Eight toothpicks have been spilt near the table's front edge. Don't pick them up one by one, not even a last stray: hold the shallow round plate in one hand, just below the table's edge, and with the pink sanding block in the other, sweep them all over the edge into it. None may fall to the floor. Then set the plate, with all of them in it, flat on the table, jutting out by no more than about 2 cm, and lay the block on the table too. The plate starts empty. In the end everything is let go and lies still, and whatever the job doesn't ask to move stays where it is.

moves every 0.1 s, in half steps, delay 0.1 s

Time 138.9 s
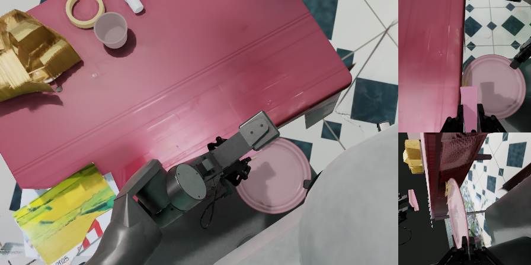C579 R551767274406532514532595492002e599666265 L518744287547582532557500418022e443655205

L467492508
L477494507
L480496506
L479496503
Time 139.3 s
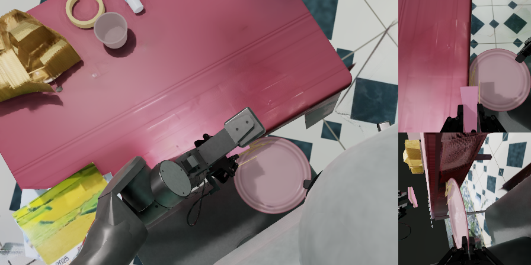C579 R551767274406532514532595492002e599666265 L513743288547582533557500418022e440653205

L473496505
L477494507
L480494506
L482496505
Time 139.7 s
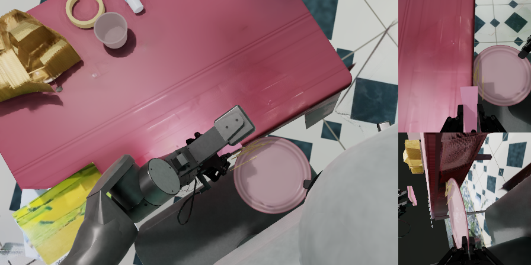C579 R551767274406532514532595492002e599666265 L509743288547582533557500418022e439652205

L485498505
L486498503
L485498502
L485498502
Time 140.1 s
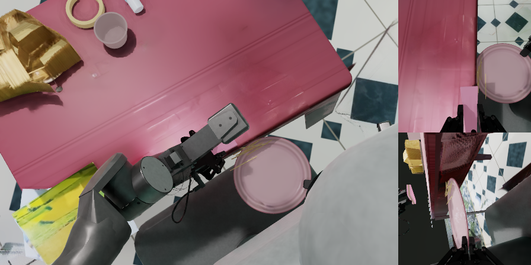C579 R551767274406532514532595492002e599666265 L507742289547582533557500418022e438651205

L486498503
L486498503
L486498503
L486498503
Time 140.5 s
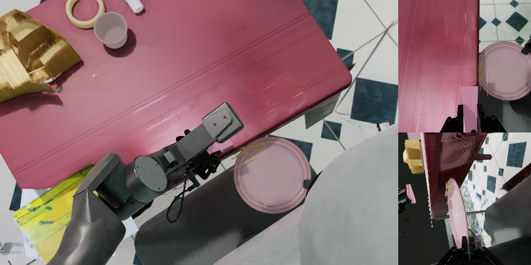C579 R551767274406532514532595492002e599666265 L505742289547582533557500418022e437650204

L486498503
L486498503
L486498503
L486498503
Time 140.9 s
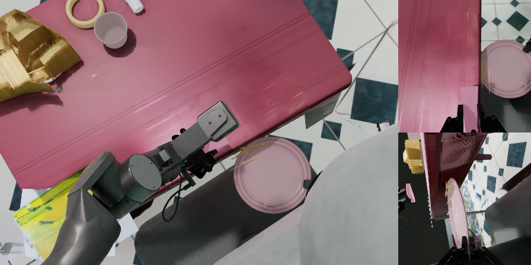C579 R551767274406532514532595492002e599666265 L504741289547582533557500418022e436650204

L486500503
L486500503
L490500501
L494500501
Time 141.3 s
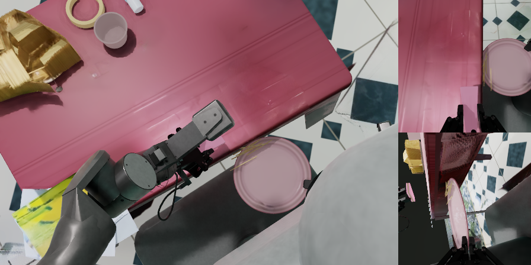C579 R551767274406532514532595492002e599666265 L502741290547582533557500418022e436649204

hold
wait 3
R505500492 L489506507
R510498485 L482510514
R513498480 L478512519
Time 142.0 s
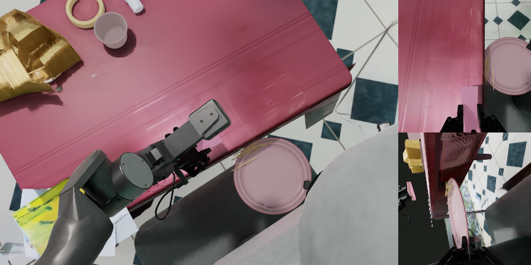C579 R552767272406532514531595492002e600666264 L499743291546582533557500418022e436649205

R511500486 L488508516
R507488493503502502500 L486510515
R504476498507504504500 L488510516
R507470497507504504500 L484512518
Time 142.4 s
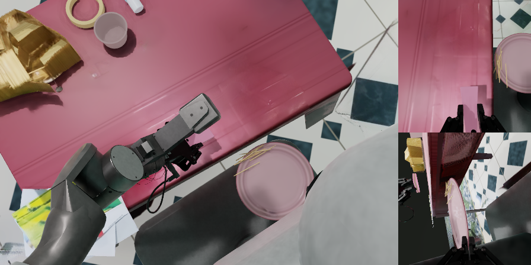C579 R552765271406531516530595494002e605664261 L496745294546582533557500418022e436649207

R508468495507504504500 L485512516
R507470497505504503500 L486510515
R506472499505506503500 L491510511
R504470500507506504500 L497512508
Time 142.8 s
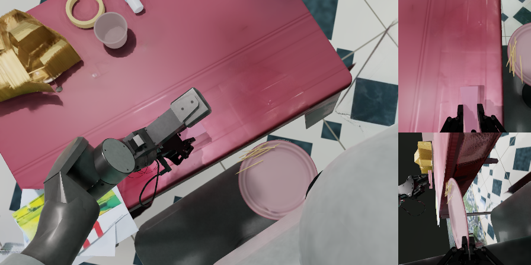C579 R553758270406527521527596497002e615659257 L493747296546582533557501418022e437650209

R503470499507506504500 L498514506
R504468500507504504500 L500514504
R504470500505504503500 L499514502
R499480513507508504500 L502512501
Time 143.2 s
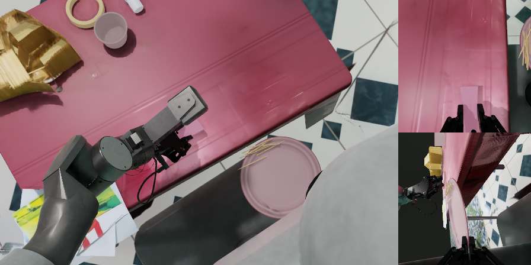C579 R553753270406524524524597500002e619657254 L492750297546582533558501418022e437650210

R493488522510510504500 L503512499
R487492528510510504500 L506512499
R486490529508510505500 L504512498
R487492528508510505500 L506510499
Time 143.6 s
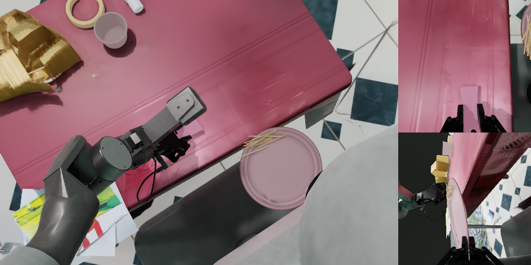C579 R551750275407518533521598505002e617658253 L492752298546582533558501418022e438651211

R487496528508510503500 L504508498
R486498529508512503500 L506504499
R486496529510512504500 L506502499
R485496528510512504500 L506500499
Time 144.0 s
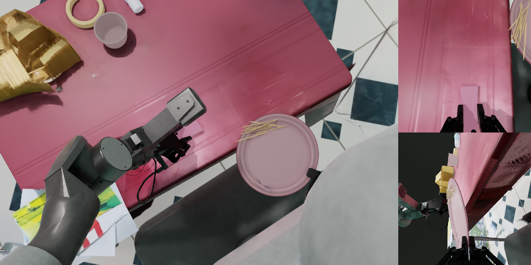C579 R549750280409515540519598509002e614659252 L492752298546582533557500418022e439651211

R486496529508510503500 L504500498
R486498529503512502500 L504500498
R485500531503516502500
R487502520502512501500
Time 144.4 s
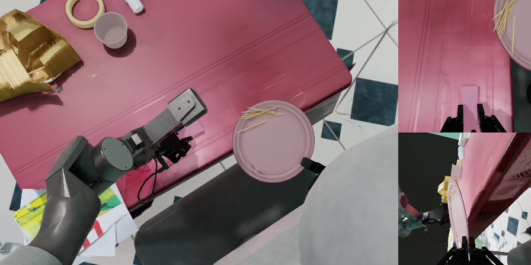C579 R546749285414512549519598510002e610661251 L492752297547582533557500418022e439651211

R486502519497514501500
R485502524494518498500
R479498522493518500500
R487498513494512501500
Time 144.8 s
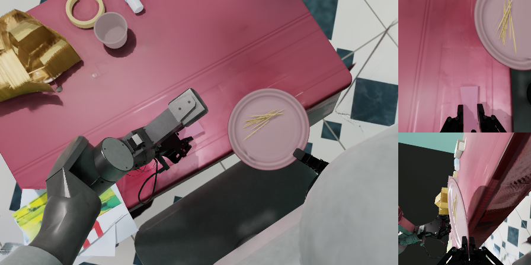C579 R543750289419514557520598504002e609661249 L493752297547582533557500418022e439651211

R487500513491514499500
R485502516487518499500
R480496516487518501500
R487498513492512502500
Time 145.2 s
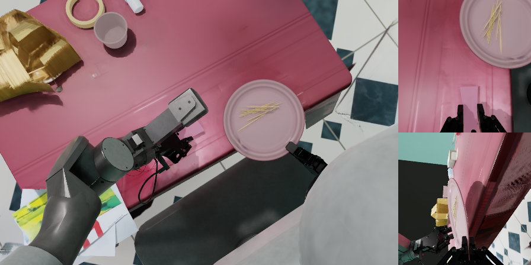C579 R540751293426520564521598494002e609660245 L493752297547582533557500418022e439651211

R490498512493512500500
R489500514489514498500
R484496514490514501500
R487496513492512502500
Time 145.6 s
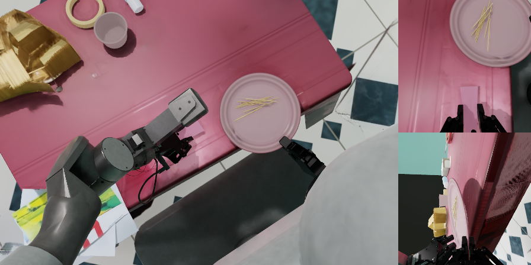C579 R537751295432524569520597486002e609659242 L493752297547582533557500418022e439651211

R490500512493512500500
R496498507496506500500
R496500507496506500500
R497502508496506500500
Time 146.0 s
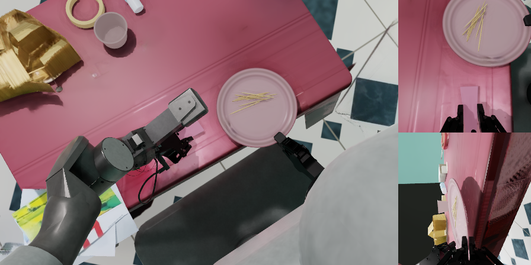C579 R536751297436528572519596480002e608658240 L493752297547582533557500418022e439651211

R494502510496508500500
R494502510496506500500
R493500507496506500500
R495500508496506500500
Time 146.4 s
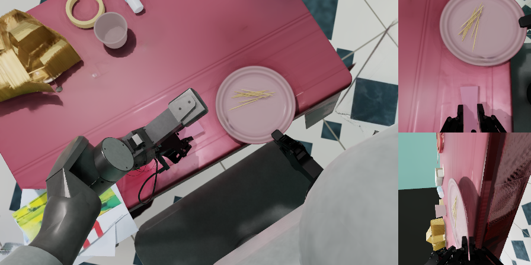C579 R535752298439530573519595476002e607658240 L493752297547582533557500418022e439651211

R495500508497506501500e502504508
R497500508497506501500e504504512
R492502505
R494506506
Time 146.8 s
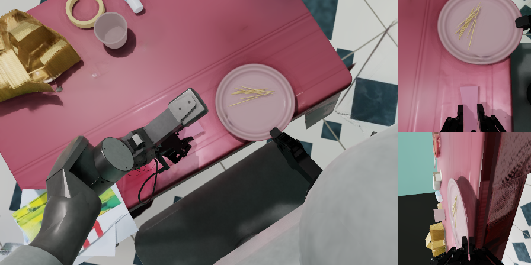C579 R534752299442532574518595473002e607659241 L493752297547582533557500418022e439651211

R497508508
R498508506
R498508506
R498506506
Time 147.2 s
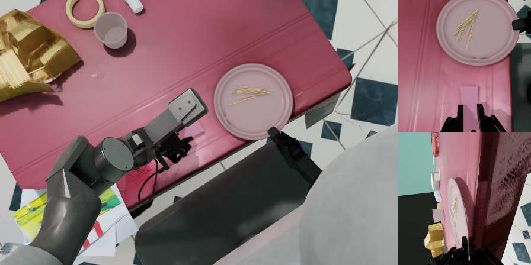C579 R533754300441532574518595473002e606659242 L493752297547582533557500418022e439651211

R498502506
Re504502509
Re504502509
hold
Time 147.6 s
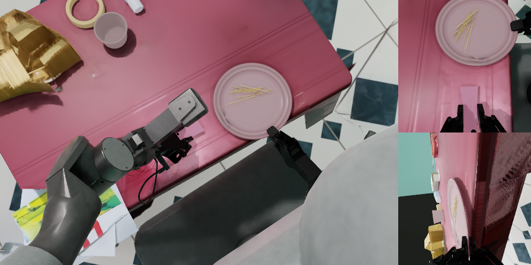C579 R533754300442532574517595473002e605660243 L493752297547582533557500418022e439651211

hold
hold
R502500501501502498519 L500500500500500500521
R502500501501500498519 L500500500500500500521
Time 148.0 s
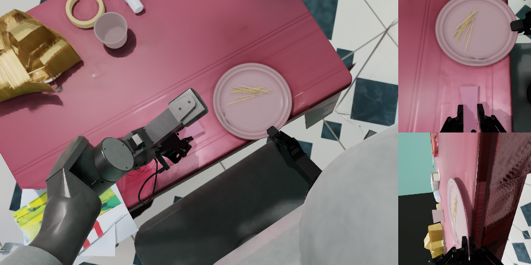C579 R533754300442532575518595473010e606660243 L493752297547582533557500418032e439651211

R501500498500500500515 L500500500500500500516
R501496498
R505496489 L500490500
R511496479 L500480500
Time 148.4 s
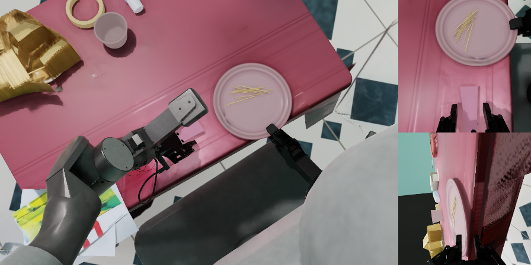C579 R534754300442532575518595474019e606660242 L493752297546582533557500418041e438651211

R516498470 L499474502
R513502475 L498482503
R511496479 L494480501
R510488476e521490497 L490474496
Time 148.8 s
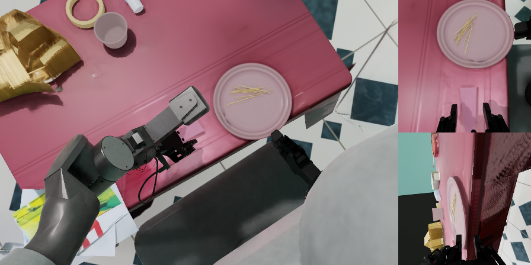C579 R536753296442532575518595473019e608658241 L493747297546582533557500418041e436649209

R514484471e527488495 L488470497
R511486471 L489474498
R508484479 L488474497
R507480485 L484474495
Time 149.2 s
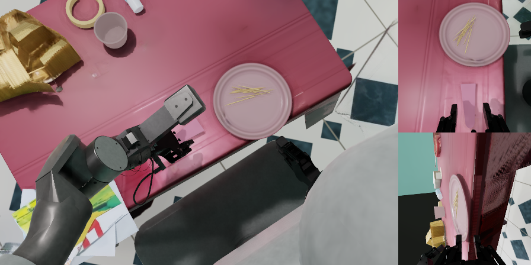C579 R538750292442532575518595473019e612656240 L491742296546582533557500418041e434647207

R504478486 L483474494
R505478484 L484476495
R503488488 L488480497
R502496489 L492486497
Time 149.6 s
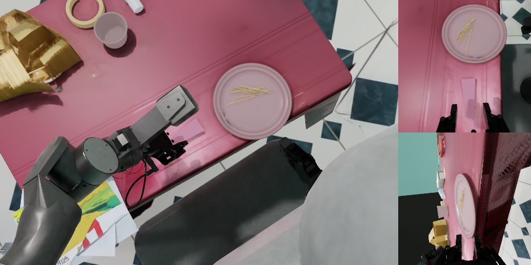C579 R539747291442532575518595473019e614654239 L488739295546582533557501418041e432645205

R500500493 L494490498
R500500493 L494490498
R502500494 L494490498
R502500494 L494490498
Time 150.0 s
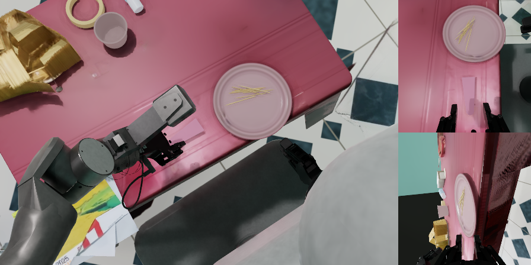C579 R539747291442532575518595473019e614654238 L487737294546582533557501418041e431644204

R500500496 L492490497
L491490499
L493490500
L496494500
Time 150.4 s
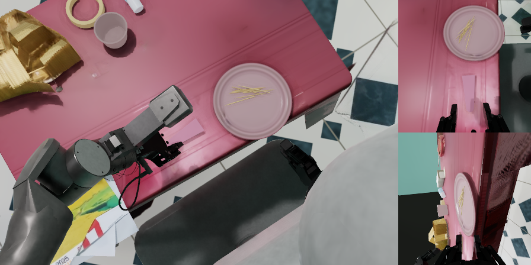C579 R539747291442532575518595473019e615654238 L486735294546582533557501418041e430643203

L497496501
hold
hold
hold
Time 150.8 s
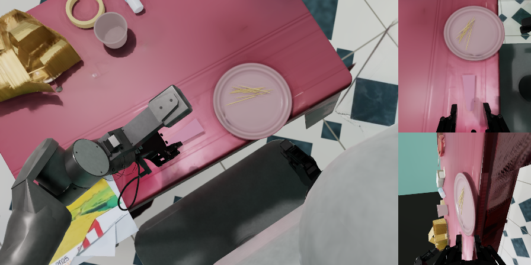C579 R539747291442532575518595473019e615654238 L486735294546582533557501418041e430643203

hold
hold
hold
hold
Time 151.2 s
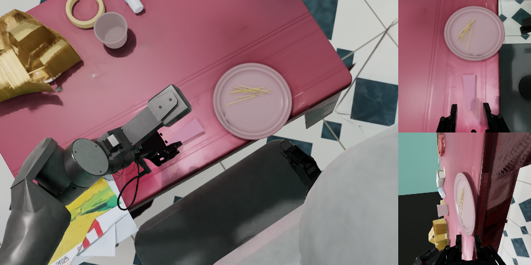C579 R539747291442532575518595473019e615654238 L486735294546582533557500418041e430643203

hold
hold
hold
hold
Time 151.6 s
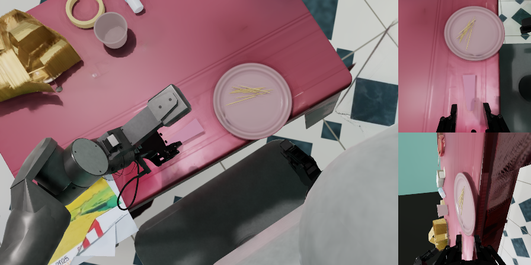C579 R539747291442532575518595473019e615654238 L486735294546582533557500418041e430643203

hold
hold
hold
hold
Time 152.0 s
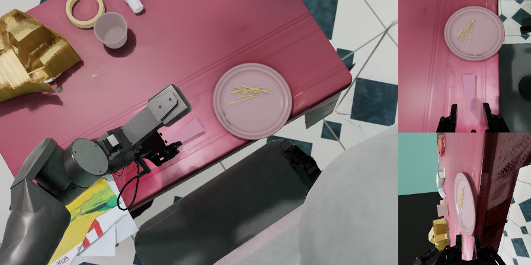C579 R539747291442532575518595473019e615654238 L486735294546582533557500418041e430643203

done
